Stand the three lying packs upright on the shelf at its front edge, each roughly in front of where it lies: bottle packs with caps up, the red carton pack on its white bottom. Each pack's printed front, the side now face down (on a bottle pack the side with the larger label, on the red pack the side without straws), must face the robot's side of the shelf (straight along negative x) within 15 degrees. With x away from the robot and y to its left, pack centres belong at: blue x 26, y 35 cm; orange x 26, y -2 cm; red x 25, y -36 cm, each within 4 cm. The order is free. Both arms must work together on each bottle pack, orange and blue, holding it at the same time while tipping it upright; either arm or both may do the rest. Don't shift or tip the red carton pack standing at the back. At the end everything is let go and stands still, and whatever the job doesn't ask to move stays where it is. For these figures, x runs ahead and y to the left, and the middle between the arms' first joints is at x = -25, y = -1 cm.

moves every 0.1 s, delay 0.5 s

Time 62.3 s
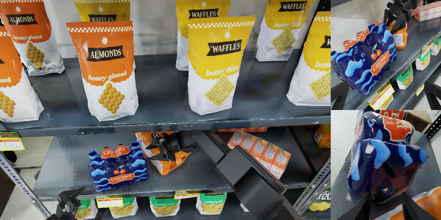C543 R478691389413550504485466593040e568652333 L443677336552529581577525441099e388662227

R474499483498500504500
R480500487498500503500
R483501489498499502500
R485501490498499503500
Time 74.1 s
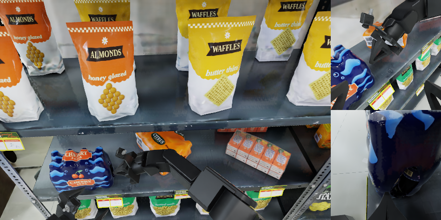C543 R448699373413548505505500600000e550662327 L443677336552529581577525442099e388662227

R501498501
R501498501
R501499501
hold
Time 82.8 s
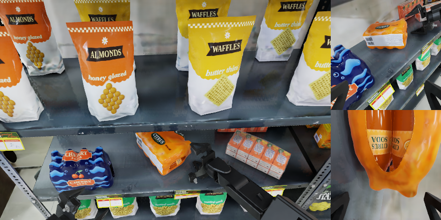C543 R524706402440524576484403519099e599669309 L443677336552529581577525442099e388662227

R500500500
R502501497
R503500497
R503500497e504500498
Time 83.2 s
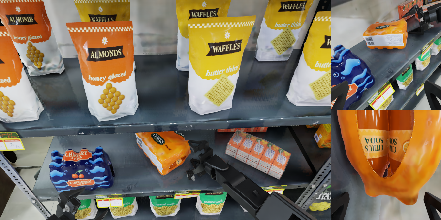C543 R522706404439524576485403518099e596668311 L443677336552529581577525442099e388662227

R501500497
R501500497
R501500497
R501500497
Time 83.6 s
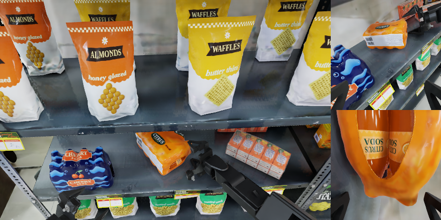C543 R522706404439523576485403518099e596669310 L443677336552529581577525442099e388662227

R502501497
R506501493
R509499490
R511498489
R511498491
R510497493
R509497495
R509497496
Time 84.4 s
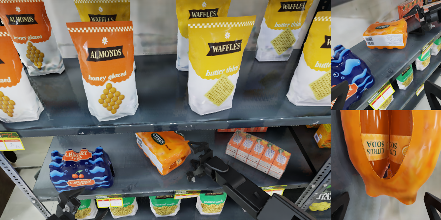C543 R522705402439523576485403517099e597669309 L443677336552529581577525442099e388662227

R509496497
R509496497
R509496497
R507495500
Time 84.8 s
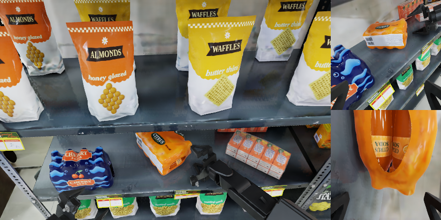C543 R525706398438524575484403518099e601669306 L443677336552529581577525442099e388662227

R506496502
R505496504
R505496504
R505496504
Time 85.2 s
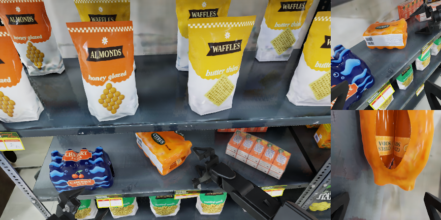C543 R526706395438524575484403518099e604669304 L443677336552529581577525442099e388662227

R505496504
R505496504
R504496504
R503497503
R502497503
R502497503
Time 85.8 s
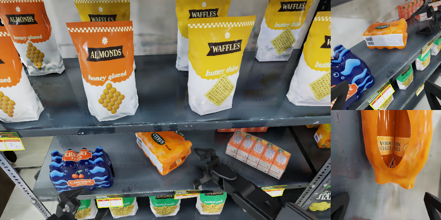C543 R527706395438524575484403518099e605669303 L443677336552529581577525442099e388662227

R502497503
R501497503
R499497502
R499497502
R499497501
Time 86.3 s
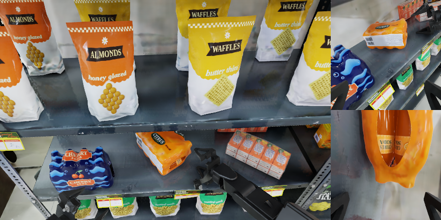C543 R527706395438524575484403518099e605668303 L443677336552529581577525442099e388662227

R499498501
R499498501
R498498500
R499498500
R498498500
R498498500
R498498500
R499499500
R495497507500499501500
R492495514
R490492520
R488492519
R490499514
R493505511
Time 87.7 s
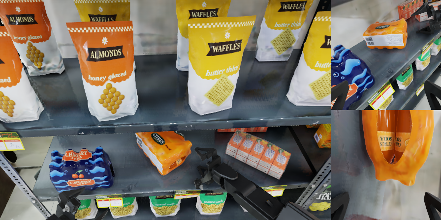C543 R528706395439524575484403518099e605668304 L443677336552529581577525442099e388662227

R493509508
R493509508
R492505507
R492504507
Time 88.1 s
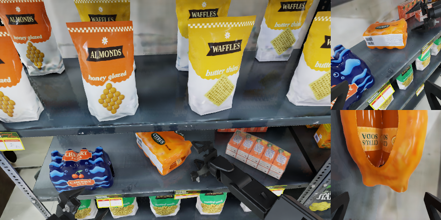C543 R525702402438523575485403517099e601667308 L443677336552529581577525442099e388662227

R492502506
R492503506
R494503503
R494503503
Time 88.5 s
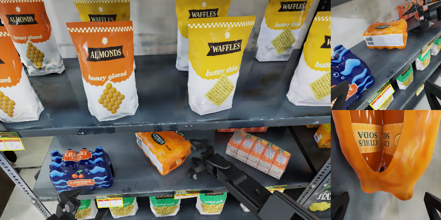C543 R523704405439523575486403519099e597668311 L443677336552529581577525442099e388662227

R493503503
R493502503
R492501503
R492503504
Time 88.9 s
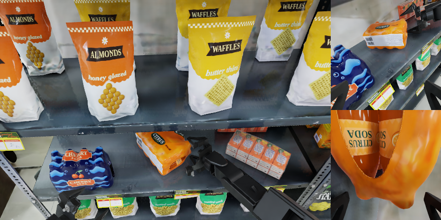C543 R521704408439523576486403519099e594667313 L443677336552529581577525442099e388662227

R493503503
R494503501
R496503499
R497503498500499499461
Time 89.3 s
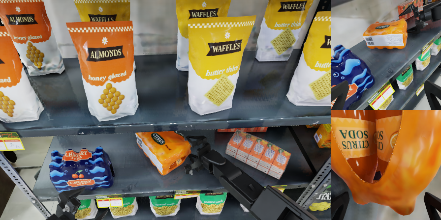C543 R520704410439523576486403519099e592667314 L443677336552529581577525442099e388662227

R496503498500499499461
R496500498500499499476
R496500499500499499478
R496499499501498500478
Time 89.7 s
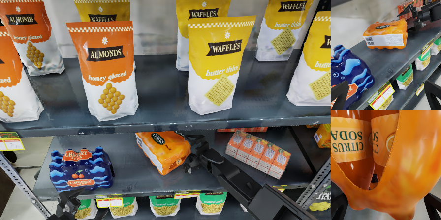C543 R519704411439523576486403519099e591667315 L443677336552529581577525442099e388662227

R496499499500499500478
R497500499
R496499499
R496499499
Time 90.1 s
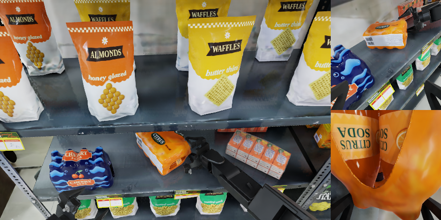C543 R519705411439524576485403520084e591667315 L443677336552529581577525442099e388662227

R496499499
R496499499
R497499499
R497499499
R497499499
R497499499
R497499499
R497499499
R497499499
R497499500
R498499500
R498499500
hold
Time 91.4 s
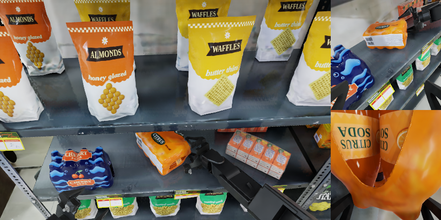C543 R519705411439524576485403519084e591667315 L443677336552529581577525442099e388662227

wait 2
R500499500501500500518
R500499500501500500518
R500500500500500500515
R510503503
R512503503
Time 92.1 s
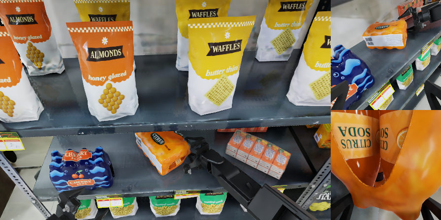C543 R519705411439524576485403519084e590667315 L443677336552529581577525442099e388662227

R512503503
R510503503
R508503502
R507502501
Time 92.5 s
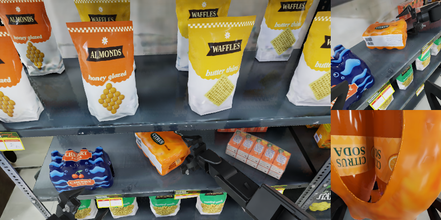C543 R515704410437524574485403519100e590667316 L443677336552529581577525442099e388662227

R505502501
R501502501
R497502500
R495501500
R495501500
R496500500
R496501500500500500461
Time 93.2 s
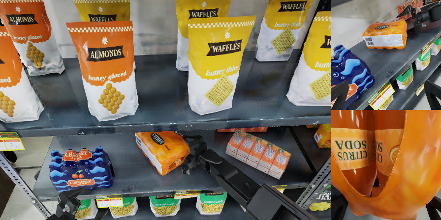C543 R517705410438524574485403519100e590667316 L443677336552529581577525442099e388662227

R496500500500500500461
R495499500500499500474
R495499500500499500474
R495499500500500500474
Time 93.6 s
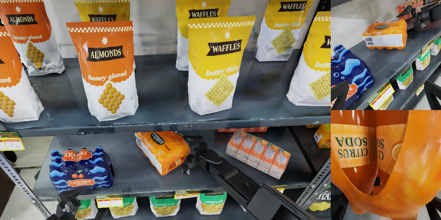C543 R517705410438524575485403519100e590667316 L443677336552529581577525442099e388662227

R496499500
R495499500
R495499499
R496499499
R496498499
R497499500
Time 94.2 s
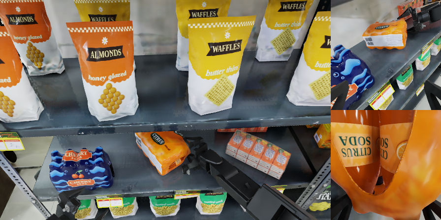C543 R517705410439525575484403519088e590667316 L443677336552529581577525442099e388662227

R497499500
R498499500
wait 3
R500499493500503501490
R501499486500507501490
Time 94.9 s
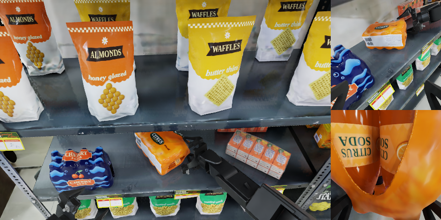C543 R517705411439525575484403519088e589667316 L443677336552529581577525442099e388662227

R500500473501511501490
R503500466501513501490
R502499463500513501490
R503499464500514501490
R499499465501515501490
R497500466500515501490
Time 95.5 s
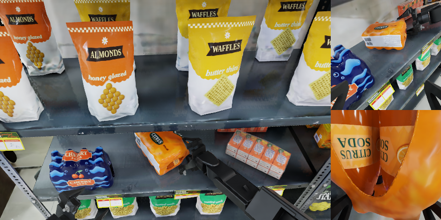C543 R516705408446525581485403520087e590669314 L443677336552529581577525442099e388662227

R491500467500514502490
R486500465500514502490
R484501466500514502490
R482501468500514502490
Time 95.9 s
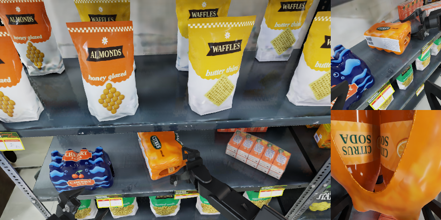C543 R515705396465525590490403523086e590677304 L443677336552529581577525442099e388662227

R488501480499508502490
R487501482499506502490
R491501483500509500490
R488502481500509501490
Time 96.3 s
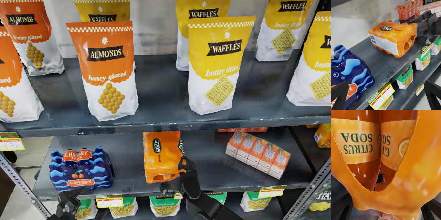C543 R513705384488524596495403524085e585684296 L443677336552529581577525442099e388662227

R493502489500504501490
R495502491500504501490
R495502491500505500490
R493502490500505501490
